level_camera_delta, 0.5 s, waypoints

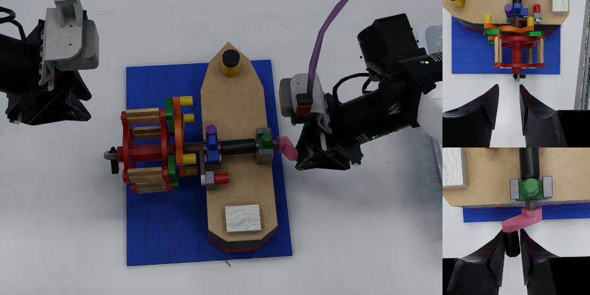R 119 748 282, -77 63 -11, -5 11 99, 18. L -158 608 299, 76 65 6, 7 0 -100, 24. Camera 860, 1 93 37, 100 -1 0

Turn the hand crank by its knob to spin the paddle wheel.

R491519533514499502498 L500500500500500500499
